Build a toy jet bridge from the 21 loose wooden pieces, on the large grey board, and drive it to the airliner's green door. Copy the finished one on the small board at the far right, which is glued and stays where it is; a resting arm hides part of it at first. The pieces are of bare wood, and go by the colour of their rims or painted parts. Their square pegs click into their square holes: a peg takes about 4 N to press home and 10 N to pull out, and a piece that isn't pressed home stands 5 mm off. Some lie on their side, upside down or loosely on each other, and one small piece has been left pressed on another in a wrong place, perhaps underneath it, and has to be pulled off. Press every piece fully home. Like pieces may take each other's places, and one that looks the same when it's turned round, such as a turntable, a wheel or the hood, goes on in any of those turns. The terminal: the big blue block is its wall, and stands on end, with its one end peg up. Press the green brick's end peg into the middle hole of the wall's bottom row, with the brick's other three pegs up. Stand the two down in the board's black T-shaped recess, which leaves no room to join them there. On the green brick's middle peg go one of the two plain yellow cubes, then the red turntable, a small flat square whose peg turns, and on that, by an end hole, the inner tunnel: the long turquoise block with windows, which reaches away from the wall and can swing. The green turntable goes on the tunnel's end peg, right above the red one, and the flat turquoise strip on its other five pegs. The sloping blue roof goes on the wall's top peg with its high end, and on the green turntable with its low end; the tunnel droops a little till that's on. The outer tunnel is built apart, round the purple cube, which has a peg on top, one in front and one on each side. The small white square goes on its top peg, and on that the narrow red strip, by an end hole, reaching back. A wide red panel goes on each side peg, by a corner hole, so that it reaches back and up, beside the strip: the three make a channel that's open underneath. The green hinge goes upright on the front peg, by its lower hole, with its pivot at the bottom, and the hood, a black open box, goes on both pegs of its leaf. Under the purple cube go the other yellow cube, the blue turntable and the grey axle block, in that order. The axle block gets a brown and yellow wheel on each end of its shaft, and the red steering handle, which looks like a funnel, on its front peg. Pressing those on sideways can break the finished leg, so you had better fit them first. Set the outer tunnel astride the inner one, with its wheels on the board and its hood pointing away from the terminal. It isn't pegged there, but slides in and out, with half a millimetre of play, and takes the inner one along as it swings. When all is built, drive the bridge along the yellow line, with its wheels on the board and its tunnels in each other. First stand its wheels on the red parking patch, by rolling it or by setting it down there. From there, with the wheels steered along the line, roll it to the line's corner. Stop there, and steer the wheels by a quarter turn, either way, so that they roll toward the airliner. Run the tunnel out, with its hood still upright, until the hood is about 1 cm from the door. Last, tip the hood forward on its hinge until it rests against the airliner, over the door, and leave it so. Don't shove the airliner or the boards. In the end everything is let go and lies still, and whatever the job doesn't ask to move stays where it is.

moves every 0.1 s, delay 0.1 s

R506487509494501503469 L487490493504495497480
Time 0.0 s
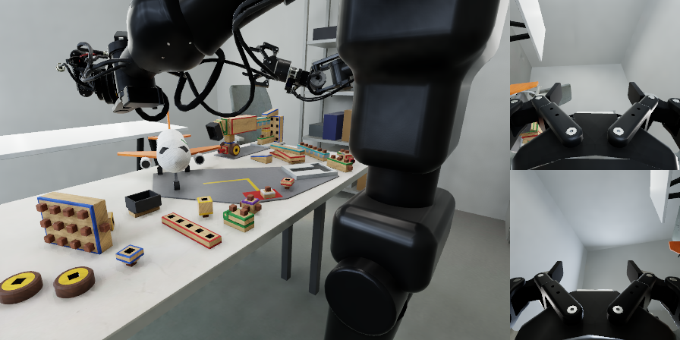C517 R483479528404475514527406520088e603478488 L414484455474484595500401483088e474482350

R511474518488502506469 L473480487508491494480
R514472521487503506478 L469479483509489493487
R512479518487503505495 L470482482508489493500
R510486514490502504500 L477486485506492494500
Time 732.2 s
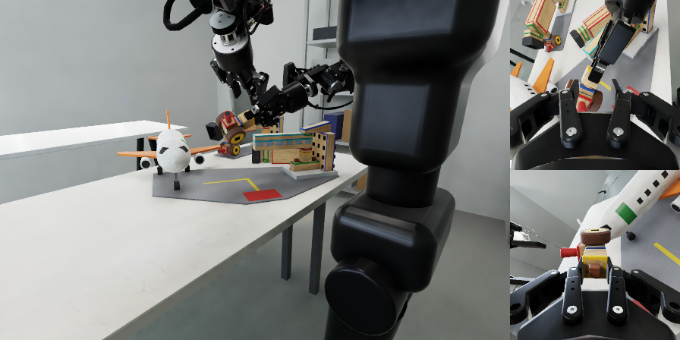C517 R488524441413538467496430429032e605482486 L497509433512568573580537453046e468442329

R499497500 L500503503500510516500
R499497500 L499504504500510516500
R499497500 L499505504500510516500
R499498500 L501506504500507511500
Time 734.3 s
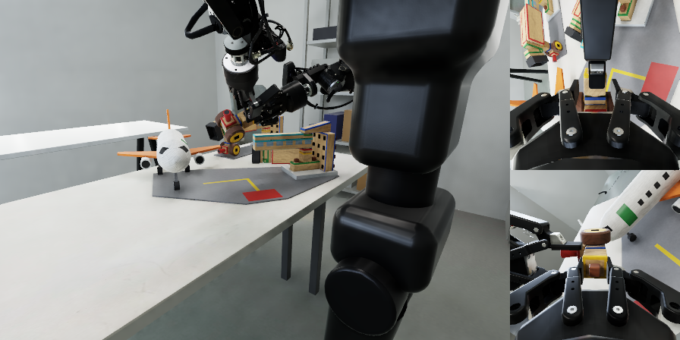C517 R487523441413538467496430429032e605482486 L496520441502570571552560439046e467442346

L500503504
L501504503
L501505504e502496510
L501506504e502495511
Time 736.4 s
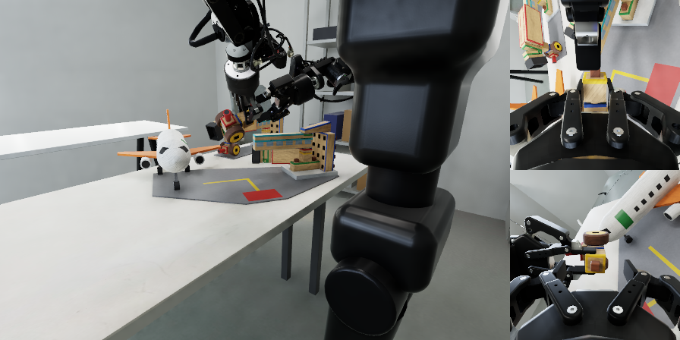C517 R494519446415540467498434425086e611475489 L497523444502570572552561440031e468441351

R500492533513497499500
R502498532512497498500
R504506536514496497500
R503507535513497497500
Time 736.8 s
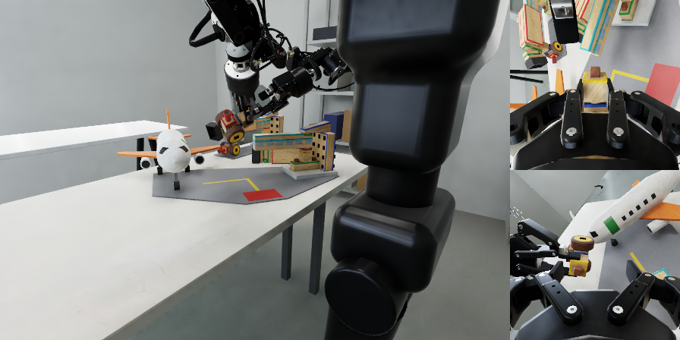C517 R495518459418548470502449414086e612468492 L497523444502569572552561440031e468441351

R504510533511498496500
R506514534511497495500
R507516537512497495500
R504509524508499497500
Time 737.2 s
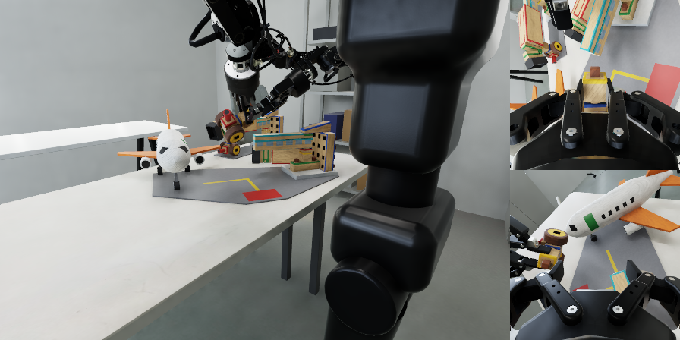C517 R497524473423558474504464407086e612464493 L497523444502569572552561440031e468441351

R505509523507500496500
R508514529509499494500
R510516537510498493500
R507510526507499496500
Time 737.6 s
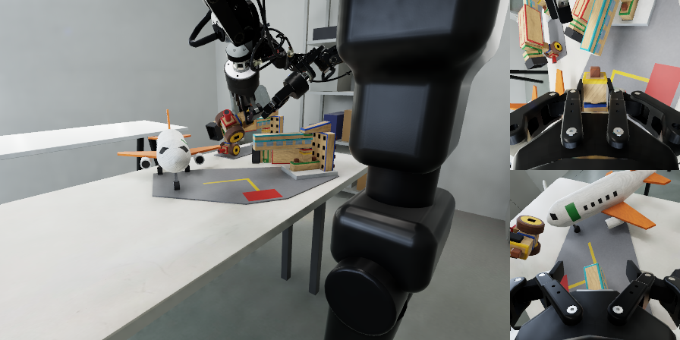C517 R500529483428566479504474404086e611462493 L497523444502569572552561440031e468441351

R507510525506500496500
R510514529508499494500
R511516536509500493500
R507510523506500495500
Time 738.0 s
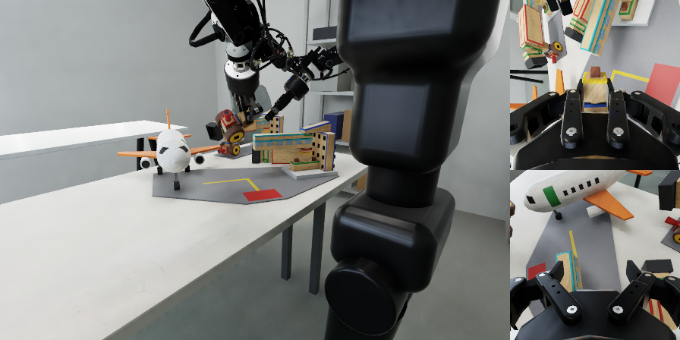C517 R504534494433573485503483401086e609460493 L497523444502569572552561440031e468441351

R508512522505500495500
R510516526506500494500
R513520533508501493500
R508513521505500495500
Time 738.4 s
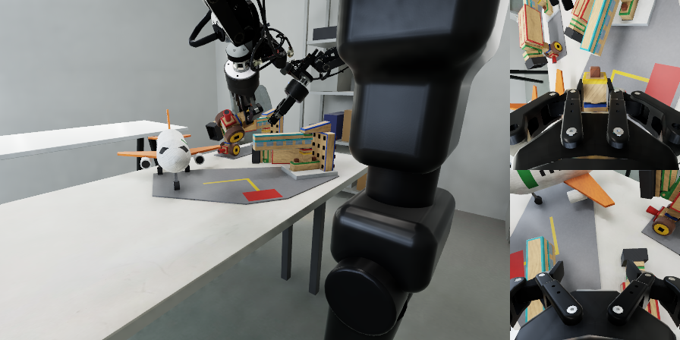C517 R508540505439579492502491400086e606460494 L497523444502569572552561440031e468441351

R508514520504500495500
R510518524505501495500
R512520526506501494500
R509516519504501495500
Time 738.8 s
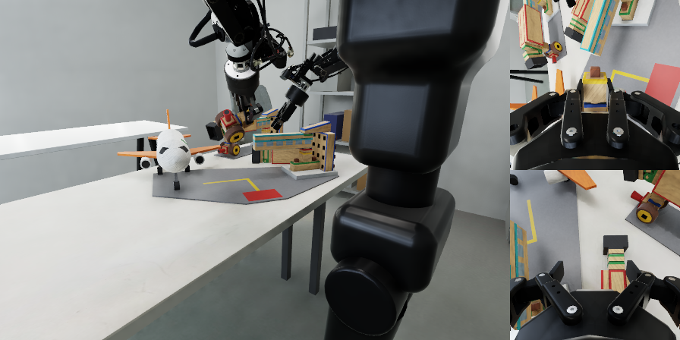C517 R512546513445583497502497400086e604461493 L497523444502569572552561440031e468441351

R506514514503501497500
R504514511503500498500
R505514508502500497500
R505512506
